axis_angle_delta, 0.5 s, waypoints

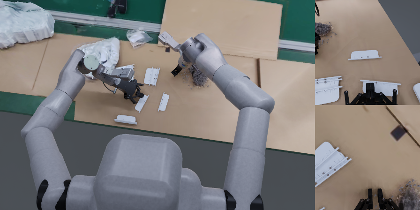R 560 -81 14, 15 15 -98, 70 -71 0, 11. L 432 70 27, -22 -80 -56, -96 27 0, 0. Camera -15 -25 1175, 34 2 -94, 7 -100 0

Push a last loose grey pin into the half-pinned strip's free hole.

right position: -0.1 -0.1 -0.4; rotation: -0.94 0.19 -0.28 0.5; gripper: 0.2
left position: 0.0 0.0 0.0; rotation: 0.36 -0.93 -0.03 0.1
